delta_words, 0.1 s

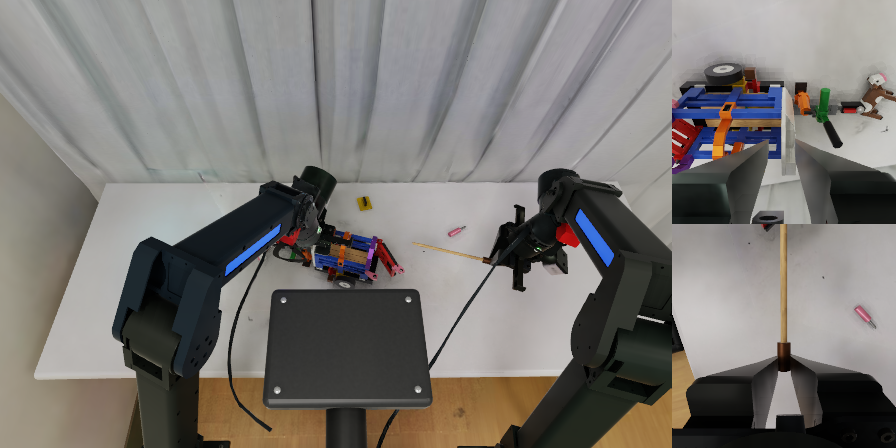R 312 692 340, -25 97 8, 26 -1 96, 11. L -49 711 385, 7 97 25, -96 0 27, 22. Camera 852, 0 85 52, 100 0 0

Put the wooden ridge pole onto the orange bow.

R close 11 L right 1 down 10 away 3 tipaway 1 open 1
